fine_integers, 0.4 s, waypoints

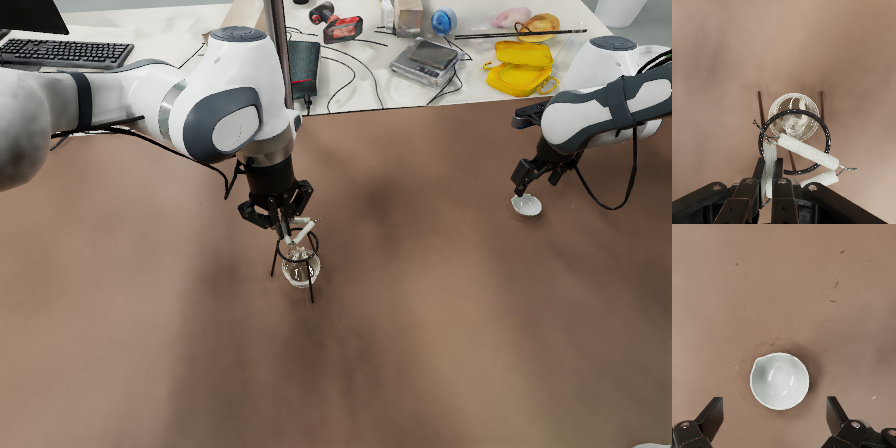R 586 -531 81, -1 0 -100, 24 -97 0, 86. L 465 31 186, -13 -5 -99, 37 -93 0, 9. Camera -2 -12 811, 60 -7 -80, -12 -99 -1
58618,-53120,8072,31172,3840,-171,8562,46452,3138,18602,30559,5811,-2148,941

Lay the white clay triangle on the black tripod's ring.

58541,-53179,6667,31169,3849,-186,8582,46361,3199,17324,30573,5804,-2111,38
